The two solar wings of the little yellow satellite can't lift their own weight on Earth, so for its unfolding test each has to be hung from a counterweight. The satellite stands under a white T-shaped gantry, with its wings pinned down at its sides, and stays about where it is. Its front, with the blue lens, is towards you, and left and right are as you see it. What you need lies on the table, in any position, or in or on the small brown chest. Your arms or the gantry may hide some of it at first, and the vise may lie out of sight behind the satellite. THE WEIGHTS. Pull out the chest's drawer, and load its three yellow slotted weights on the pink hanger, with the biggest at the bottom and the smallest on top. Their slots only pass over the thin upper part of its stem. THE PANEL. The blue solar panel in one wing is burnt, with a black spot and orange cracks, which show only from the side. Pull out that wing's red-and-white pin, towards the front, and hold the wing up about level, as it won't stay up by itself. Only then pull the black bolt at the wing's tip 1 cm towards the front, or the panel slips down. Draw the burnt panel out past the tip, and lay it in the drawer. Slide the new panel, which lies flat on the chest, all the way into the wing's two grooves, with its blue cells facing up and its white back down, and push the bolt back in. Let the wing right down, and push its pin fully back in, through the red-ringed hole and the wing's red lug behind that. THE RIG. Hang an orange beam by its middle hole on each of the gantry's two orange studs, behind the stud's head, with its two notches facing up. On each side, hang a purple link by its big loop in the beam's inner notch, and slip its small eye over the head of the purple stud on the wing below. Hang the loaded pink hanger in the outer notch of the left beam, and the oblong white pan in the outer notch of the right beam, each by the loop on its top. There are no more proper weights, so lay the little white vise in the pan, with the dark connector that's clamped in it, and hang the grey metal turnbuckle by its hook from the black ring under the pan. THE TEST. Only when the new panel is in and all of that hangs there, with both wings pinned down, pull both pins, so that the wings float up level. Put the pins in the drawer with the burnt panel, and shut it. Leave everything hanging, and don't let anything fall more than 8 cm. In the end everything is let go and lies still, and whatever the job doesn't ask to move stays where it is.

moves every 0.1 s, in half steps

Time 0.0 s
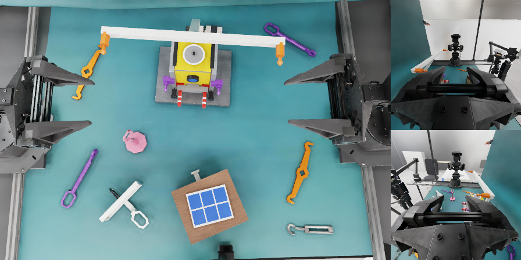C579 R541622286400504496496497600063 L455618282600492502502500400063

L510506497504500508482
L519512495509502515482
R499506492496496492500 L534522489514504524490
R499510482494494485500 L546520488518504529500
R499516469490490474500 L551526487521506535500
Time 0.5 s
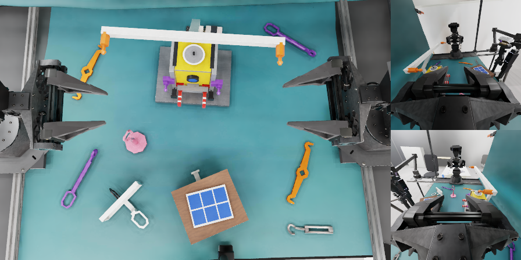C579 R541626285401512495495499600063 L460624281600509500500509400045

R501514460488488467500 L551524487520508536500
R506516454487486462500 L550526486520510536500
R510518455487488462500 L548526485521510535500
R518516455488490460500 L546526483522514533500
R521516458491490460500 L545528482521514535500
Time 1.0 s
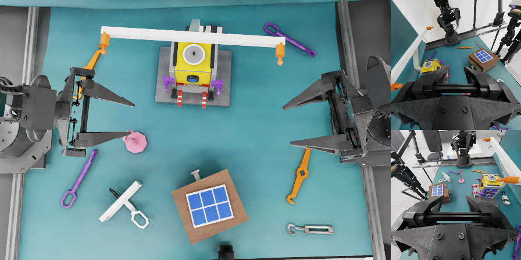C579 R544634277410541486490511599063 L470634278592539497487522403045

R527512460494492459500 L545526482519516533500
R531512464494494459500 L545526482518518532500
R536512465497494459500 L543524481515520532500
R538510469500494459500 L543524481514520531500
R544508471500496459500 L541524481514522531500
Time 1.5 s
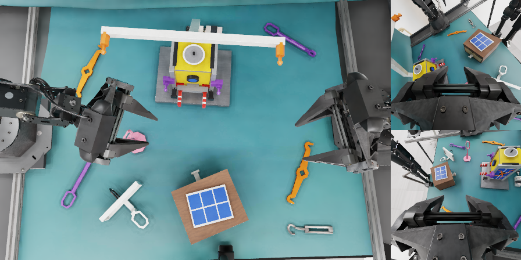C579 R552641271430569482492517598063 L478644275576564492465529411045

R547508473501498457500 L541526481514524531500
R548506475504498460500 L539524480512526530500
R549502477505498461500 L541524481510526529500
R543500481506498467500 L541524481507528526500
R537496486506498474500 L539524483506530525500
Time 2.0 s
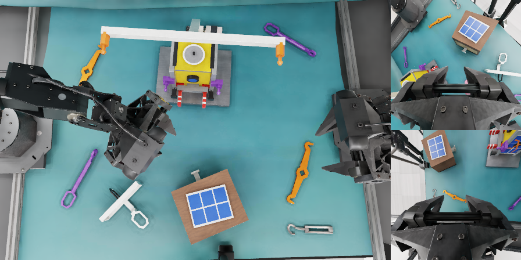C579 R562645267455588486498515599063 L485654270554583484440525424045

R522492489504498485500 L536526483504532527500
R507486491 L538524484503532525500
R498486493 L536526483501532524500
R497484495 L535522485499530520500
R497484495 L526510490498522512500
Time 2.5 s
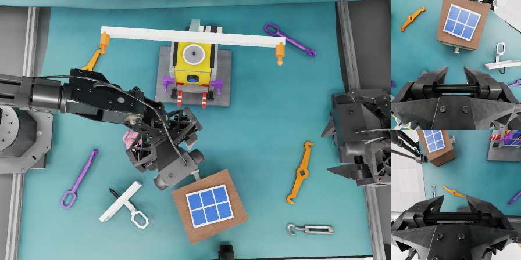C579 R564646267461591487498513599063 L491664266529593476418511443045

R497484495 L525502491497518508500
R497486495 L523498490496518505500
R497486495 L522498492496516505500
R497486495 L519496495498514503500
R497486495 L515488497497510500500
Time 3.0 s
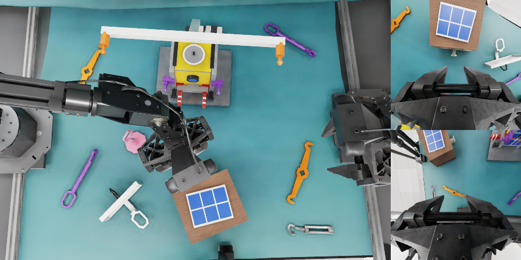C579 R564646267461591487498513599063 L494669264519594472412504454045

R497486495 L514486498497508500500
R497486495 L517488498496508499500
R495484493 L517488498496510499500
R497486495 L517490498497510500500
R497486495 L516486500498506499500
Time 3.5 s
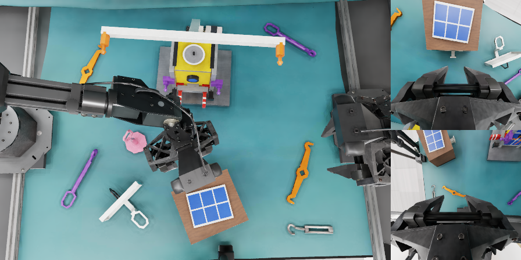C579 R564646267461591487498513599063 L495672263511595470408498461045

R497486495 L513480500
R497486495 L510476500498502493500
R497486495 L509474502498502493500
R497486495 L510474500498500493500
R495484493 L510474503498500493500
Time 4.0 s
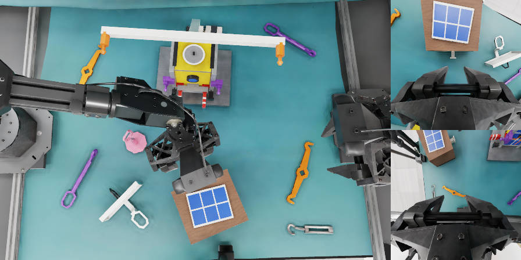C579 R564646267461591487498513599063 L495672262511594469408498462045

R497486495 L510476503499500494500
R497486495 L510474503499500494500
R497486495 L510474503499500494500
R497486495 L509476502498500493500
R497486495 L510474503498498493500
R497486495 L509474502498498493500
R497486495 L509476502498500493500
R497486495 L510476503498498493500
R497486495 L508476503499500494500
R497486495 L508474503499500494500
R497486495 L508476503499500494500
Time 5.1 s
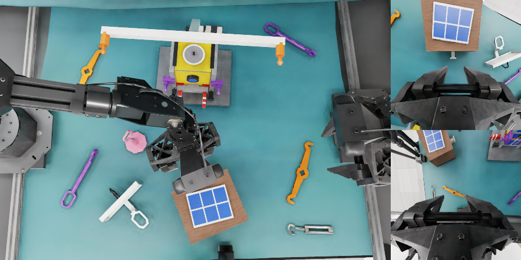C579 R564646267461591487498513599063 L496672262510594469407498462045

R497486495 L509476502499498494500
R497486495 L510476503499498494500
R497486495 L509476505498500493500
R497488495 L509474502498500493500
R498490496 L509476502499498494500
R498490496 L509476502499498494500
R498490496 L510474503498500493500
R498488496 L509476502498500493500
R497488495 L509476502498498493500
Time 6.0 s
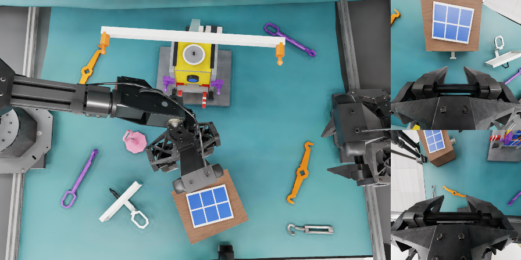C579 R564645266461591487498513599063 L496672262510594469407498462045

R499490494 L508476503499498494500
R498488496 L508474503499498494500
R499488494 L508476503499500494500
R498490496 L515502491499500494500
R498490496 L521526483
R498490496 L519518482498500493500
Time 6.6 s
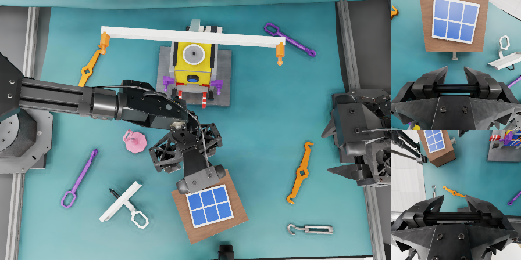C579 R564645266461591487498513599063 L497677262511595469408498461045

R497490495 L519518479498500493500
R499490494 L521516481498502493500
R498490496 L517510485499502494500
R499490494 L513504487499502494500
R498490496 L513500487498500493500
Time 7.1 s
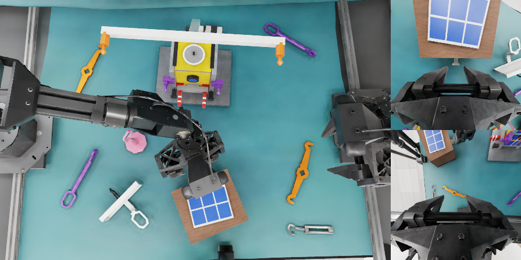C579 R564645266461591487498513599063 L499684260511594469408499461045

R498490496 L511502486498500493500
R498490496 L509494489499502494500
R498488496 L505494491
R498490496 L505494491
R498490496 L505496491
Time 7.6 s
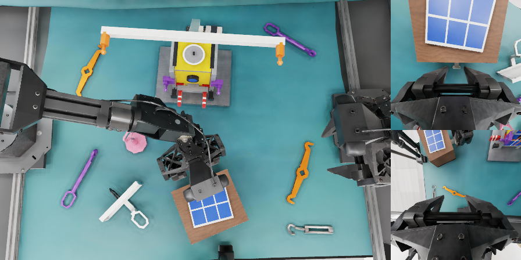C579 R564645266461591487498513599063 L500687258512594469408499461045

R498490496 L505498491
R498488496 L505496491
R498490496 L502490491
R498490496 L501486493
R498490496 L501484493
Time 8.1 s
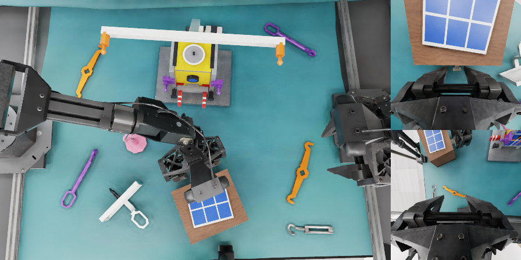C579 R564645266461591487498513599063 L501689258512594470408500461045

R498490496 L502484494
R498490496 L501484496
R498490496 L501484496
R498490496 L502484497
R498490496 L502484497
R498490496 L502482497
R498490496 L502484497
R498490496 L502484497
R498488496 L502484497
R498490496 L502484497
R498490496 L502484497
R498490496 L502484497
R498490496 L502486497
R498492496 L502484497
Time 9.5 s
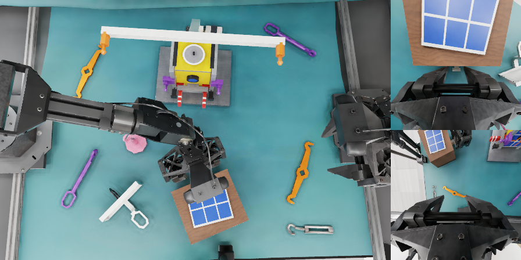C579 R564645266460591487498514599063 L500689257512594469408500462045

R498492496 L503486500
R500494497 L503486500
R500494497 L503488500
R500494497 L501492498
R500494497 L503490500
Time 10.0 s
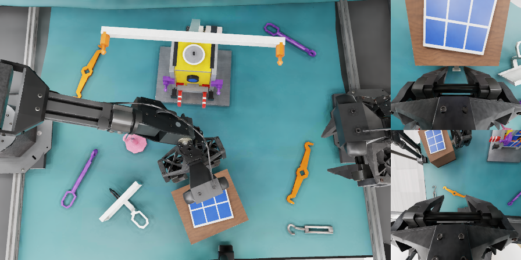C579 R564645266460591487498514599063 L501688257513594469408500462045

R500494497 L500494500
R500494497 L500494500
R500494497 L500494500
R500494497
R500496497 L500496500500500500463
R500494497 L501498498500500500463
R500494497 L500498500500500500477
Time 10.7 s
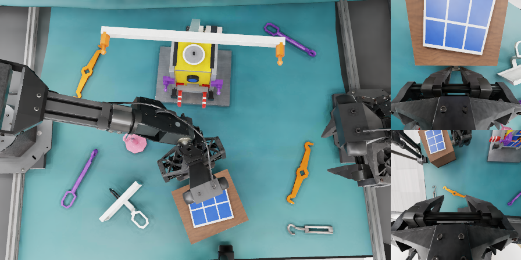C579 R564645266460591487498514599063 L500688257513594469408500462021

R500494497 L503498502500498500488
R500494497 L503498500498498499488
R500494497 L502498501500500500488
R500494497
R500494497
R500494497
R500496497
R500494497
R500494497
R500494497
R500494497
R500494497
R500494497
R500494497
R500494497
R500496497
R500494497
R500494497 L503498500
R500494497
R500494497
R500492497
R500494497
R500494497
R500494497
R500496497
R500496497 L490502528506498502490
R500496497 L479504555513498506490
R500496497 L479504552513498506490
R500496497 L472504567517498508490
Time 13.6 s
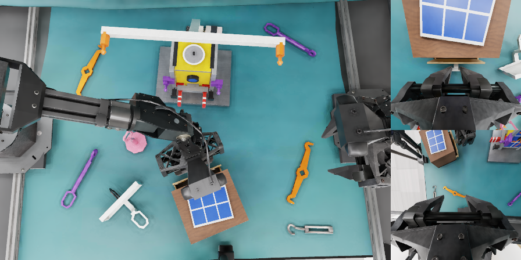C579 R564644266460591486498514599063 L499688262511596474407500463022

L467504576518496509490
L473502563515496507490
L473504563515496507490
L474504558515498507490
L473504560515498507490
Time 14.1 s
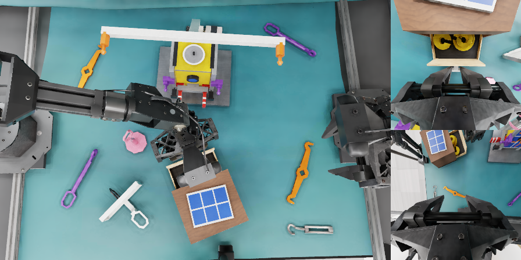C579 R564644266460590486498514599063 L495688272507598484407500463022

L476502550511498506490
L478504544509496505490
L480502538509498505490
L481502536509498505490
L481502533508498503490
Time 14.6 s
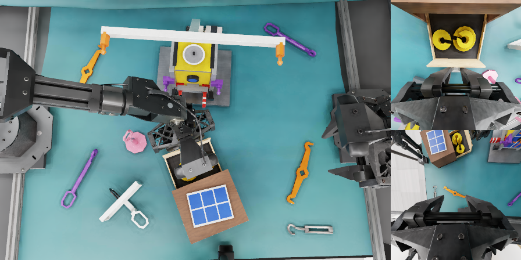C579 R564644266459590486498514599063 L493688278505599490407501463022

L482502532506496505490
L482504532506496505490
L484502530508498503490
L485502529506498502490
L485502522
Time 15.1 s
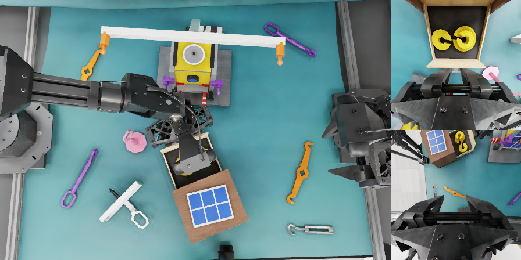C579 R564644266459590486498514599063 L491688281504600493407501463022

L486502517
L489504514
L490502513
L490502513
L490502513
L489502514
L489504514
L489502514
L490502513
L489504514
L489504514
L489502514
L489504514
L490504513
L489504514
L488504511
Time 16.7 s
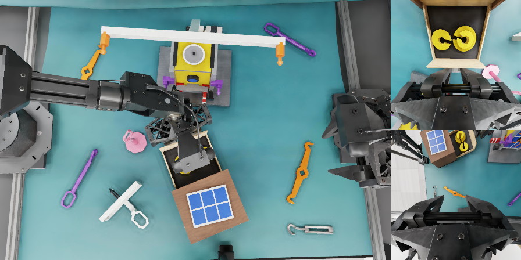C579 R564644266459590486498514599063 L491688282503600493407501462022

L493502509
L494502508
L493502509
L493502509
L494502508
L493504509
L493502509
L493502509
L493502509500498503519
L493502509500498503519
L497476508502498501514
L498450503
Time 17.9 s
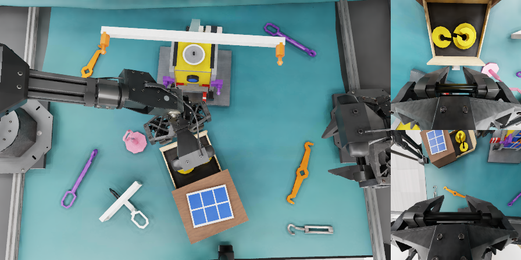C579 R564644266459590486498514599063 L490686283503600494408500462039

L502428497503498500500
L506418489504496498500
L511434463506482499500
L514452440507472501500
L512474446504480501500
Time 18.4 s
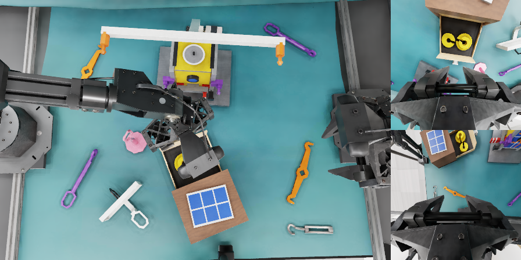C579 R564644266459590486498514599063 L491672280503600497413501450039

L508496448503484502500
L506510457503482505500
L505520458503482505500
L504526460504488508500
L502526471502492507500
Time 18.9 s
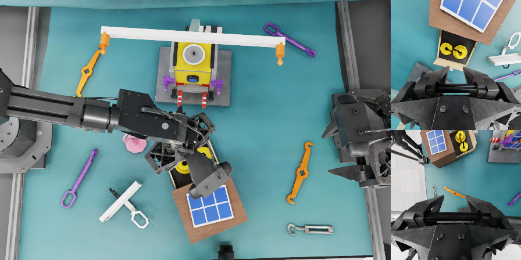C579 R564644266459590486498514599063 L493671269502600499421501438039

L502524478503494505500
L502524481503494505500
L502524478503494505500
L500522477502494504500
L501522480502494504500
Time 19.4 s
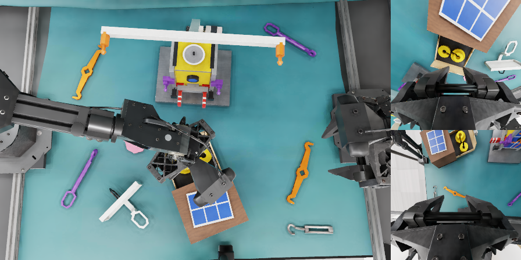C579 R564644266459590486498514599063 L493673266501600500425501433039

L502524478502494504500
L502522484502496504500
L503516490
L502516494
L501516496
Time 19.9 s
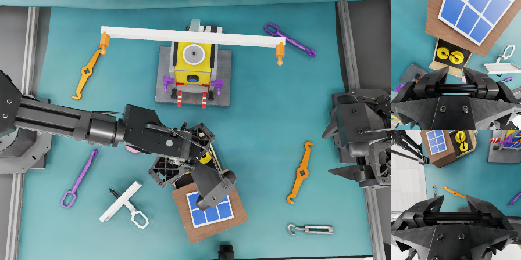C579 R564644266459590486498514599063 L493674264500600501427501431039

L501516496
L501516496
L499516494
L501516496
L498518496
L499516494
L501516496
L499516494
L498516496
L498516496
L501516496
L500516497
L499516494
L500516497
L498516496
L498516496
L501516496
L501516496
L501516496
L501516496
L498516496
L501512496
L501506496
L501506496
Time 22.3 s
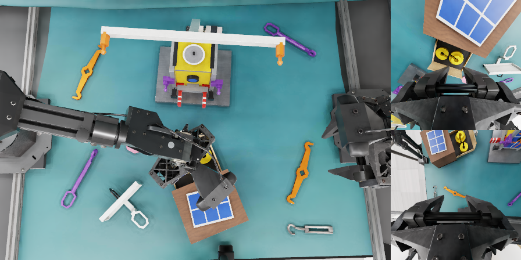C579 R564644266459590486498514599063 L493675264499600501427500432039

L500504497
L501504498
L501524496500502503509
L499538494500502503509
L499536494499502502505
L498534493
L492538494
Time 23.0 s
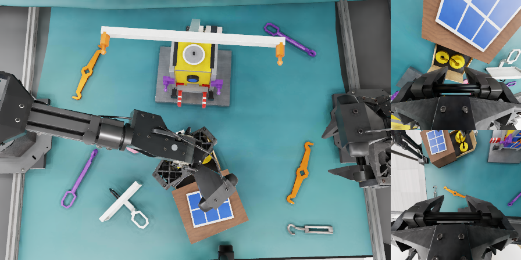C579 R564644266459590486498514599063 L495680263500600500427501432047

L491538495
L488530496
L490526497
L488528498
L488526498
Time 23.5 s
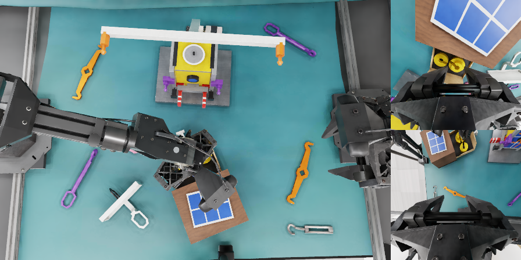C579 R564644266459590486498514599063 L495683263500600500427501432047

L488526498
L490528500
L488526498
L488520498
L488514498
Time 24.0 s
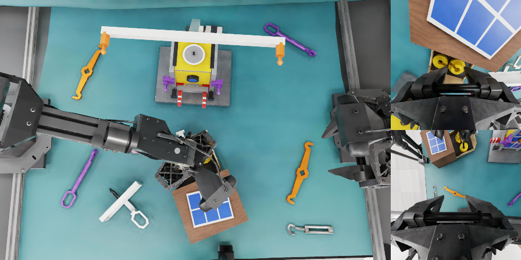C579 R564644266459590486498514599063 L495686263500600500427501432047

L488514498
L487514500
L487514500
L487514500
L488512498
L490512497
L493510499
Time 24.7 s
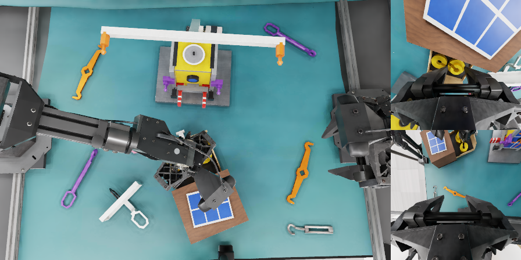C579 R564644266459590486498514599063 L494686263500600500427500432047

L493508499
L493508499
L493506499
L492508501
L493508499
L492508501
L492508501
L494506501
L494506501
L494506498
L493508499
L493508499
L493508499
L494506501
L494506501
L494506501
L494506501500500503474
L494506501500500503474
L494506501500500500485
L494506501500500500489
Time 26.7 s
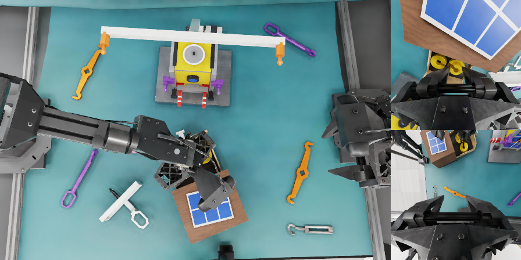C579 R564644266459590486498514599063 L494687263499600500427500432034

L496504499500500500489
L496504499500500503489
L496504499
L494506501
L497504500
L496506499
L496504499
L497504500
L497504500
L497504500
L497504500
L497506500
L497504500
L497504500
L497504500
L501478498500500500490
L504450498500500497490
L508418499
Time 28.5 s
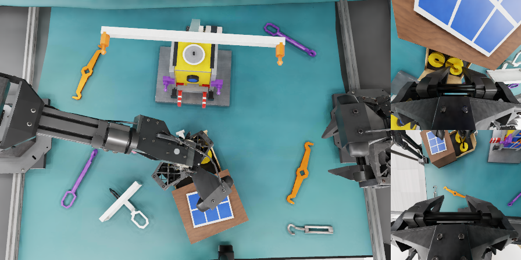C579 R564644266459590486498514599063 L492685263496600501427498432034

L512390497499500492490
L489396491499490489490
L459420488499480492490
L447444483499480494490
L434460483498478496490
